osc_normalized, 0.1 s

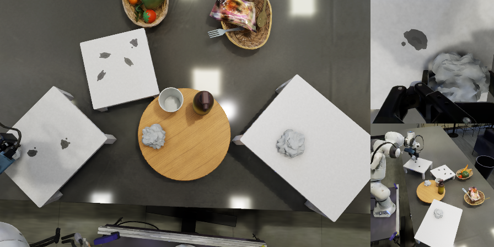R 355 568 120, -1 1 -100, -76 65 2, 78. Camera 425 20 899, 8 2 -100, 8 -100 -1

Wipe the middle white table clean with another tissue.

[0.006, 0.004, -0.001, 0.000, 0.000, 0.000, 0.12]
